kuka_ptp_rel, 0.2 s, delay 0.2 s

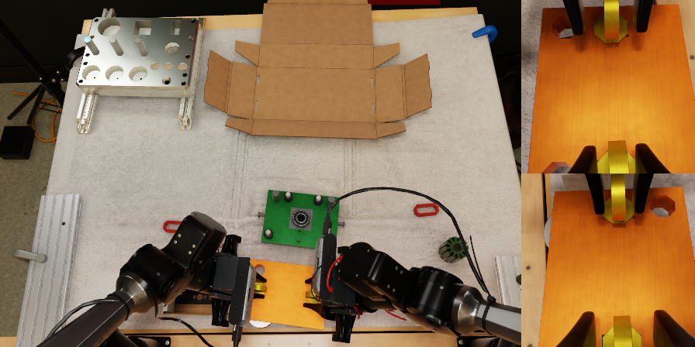R joints 62 70 -24 10 -13 -16, 105 -4 70, 8 65 -76, 99 -12 0, 32. L joints -35 62 -21 33 35 55, 117 90 65, -8 -64 -77, -99 13 0, 20. Camera 11 33 853, 37 6 -93, 0 -100 -7

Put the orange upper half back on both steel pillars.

R: PTP_REL {A1 -0.07, A2 0.07, A3 0.01, A4 -0.09, A5 -0.04, A6 -0.06}
R: GRIP(31.7)
L: PTP_REL {A1 -0.13, A2 -0.26, A3 0.08, A4 0.00, A5 -0.18, A6 -0.51}
L: GRIP(0.0)
